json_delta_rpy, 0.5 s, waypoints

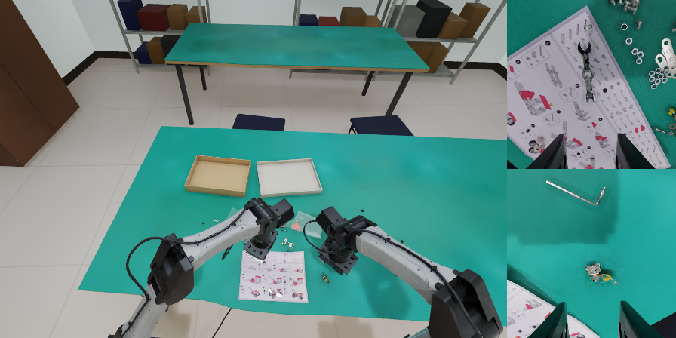R 255 -215 85, 2 0 -100, -64 -77 -1, 35. L 285 14 99, 3 -1 -100, 87 -48 3, 33. Camera -46 25 883, 66 3 -75, 5 -100 0

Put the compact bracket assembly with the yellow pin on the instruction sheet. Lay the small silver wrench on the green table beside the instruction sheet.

{"right": {"position": {"x": -6.3, "y": 3.8, "z": -24.5}, "rotation": {"roll": -0.5, "pitch": 1.6, "yaw": -1.0}, "grip": 0.34}, "left": {"position": {"x": -5.8, "y": -10.2, "z": -32.3}, "rotation": {"roll": 1.1, "pitch": 2.2, "yaw": 2.0}, "grip": 0.33}}
